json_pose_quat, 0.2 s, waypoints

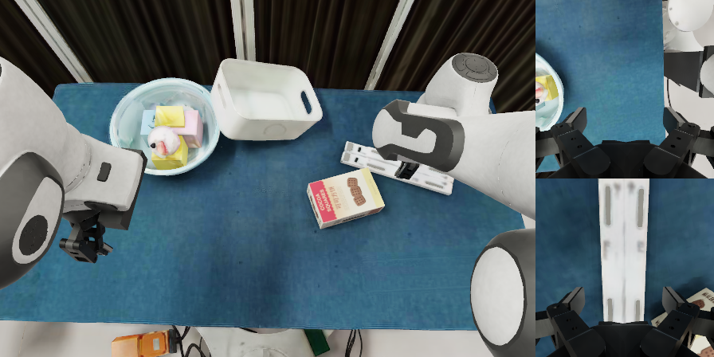R 600 -280 61, 0 0 -100, -97 23 0, 85. L 326 248 310, -2 1 -100, -100 3 2, 85. Camera 186 7 859, 38 3 -92, 9 -100 1
{"right": {"position": [0.600, -0.280, 0.061], "rotation": [0.000, -0.620, 0.785, -0.003], "gripper": 0.085}, "left": {"position": [0.326, 0.248, 0.310], "rotation": [0.005, 0.695, -0.719, -0.008], "gripper": 0.085}}

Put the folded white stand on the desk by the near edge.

{"right": {"position": [0.603, -0.283, 0.044], "rotation": [-0.003, -0.618, 0.786, 0.002]}}
